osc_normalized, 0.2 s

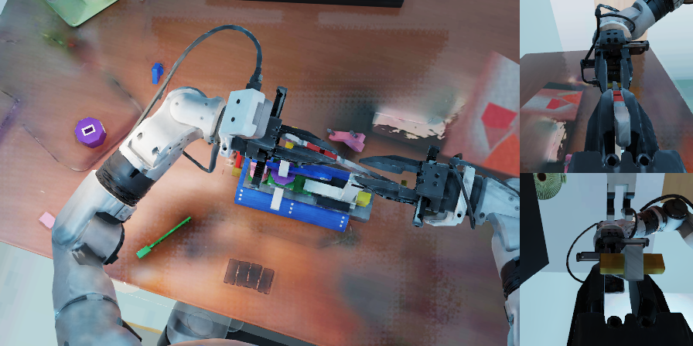R 302 -74 203, 1 99 -17, -100 1 0, 19. L 302 -22 231, -1 -100 -1, -100 1 -1, 6. Camera 97 3 961, 22 6 -97, 26 -96 0

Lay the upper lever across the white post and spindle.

[0.000, 0.000, 0.000, 0.000, 0.000, 0.000, 0.54, 0.000, 0.000, 0.000, 0.000, 0.000, 0.000, 1.00]
